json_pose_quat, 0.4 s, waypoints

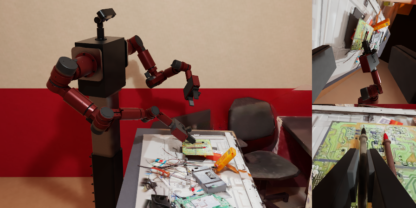R 619 -136 101, 71 28 -64, 38 -93 0, 8. L 558 126 240, 36 -76 -54, 46 -36 81, 60. Camera 990 -1736 911, -32 88 -34, 94 34 0
{"right": {"position": [0.619, -0.136, 0.101], "rotation": [0.079, -0.889, -0.174, -0.416], "gripper": 0.008}, "left": {"position": [0.558, 0.126, 0.240], "rotation": [0.476, 0.824, 0.304, 0.045], "gripper": 0.060}}

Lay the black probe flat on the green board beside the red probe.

{"right": {"position": [0.620, -0.136, 0.092], "rotation": [0.082, -0.889, -0.173, -0.416], "gripper": 0.024}, "left": {"gripper": 0.059}}
